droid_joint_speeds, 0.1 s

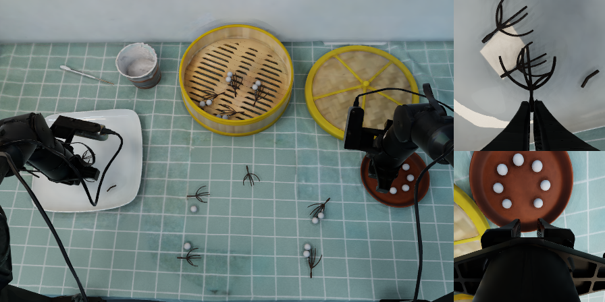R joints 3 100 -53 0 46 -72, 291 -277 52, 1 0 -100, -97 25 -1, 23. L joints 11 96 -49 -5 47 26, 266 336 62, 1 1 -100, -23 -97 -1, 2. Camera -1 0 855, 38 3 -92, 1 -100 -3

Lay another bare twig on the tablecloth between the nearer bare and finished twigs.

[0.00, 0.00, 0.00, 0.00, 0.00, 0.00, 0.77, -0.60, -0.23, 0.25, 0.02, -0.02, -0.19, 1.00]
